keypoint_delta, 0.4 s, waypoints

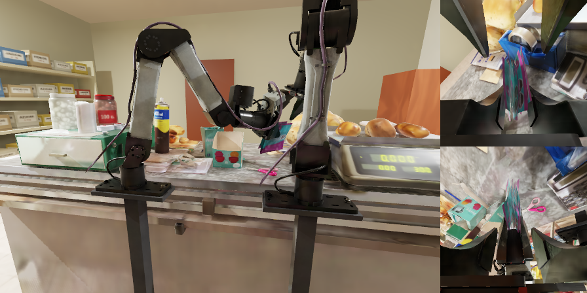R 235 43 723, -11 94 32, 45 33 -83, 62. L 200 110 733, 85 13 51, 44 38 -82, 32. Camera 243, 0 22 97, 100 0 0

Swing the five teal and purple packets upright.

R499498498498494508501501502 L497501500486490526514514474
